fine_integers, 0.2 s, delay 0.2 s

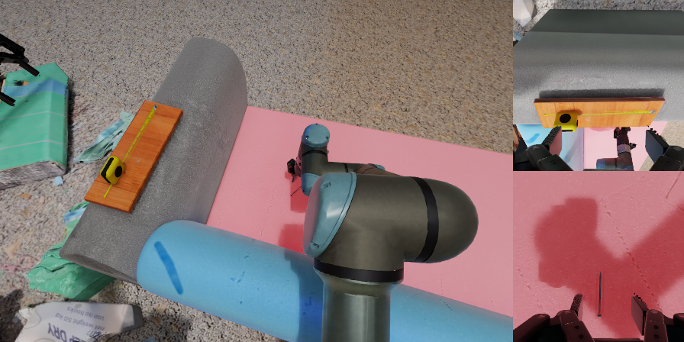R 689 -44 61, 0 0 -100, -54 -84 0, 55. L 542 636 534, -1 -62 -79, 100 0 -1, 87. Camera 196 6 1024, 46 11 -88, 24 -97 0
68887,-4360,6123,30165,-8760,28,5529,54174,63576,53355,18407,18412,-6418,8705

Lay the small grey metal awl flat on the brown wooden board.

68692,-4448,5817,30143,-8736,-36,5564,54170,63575,53357,18404,18414,-6416,8723
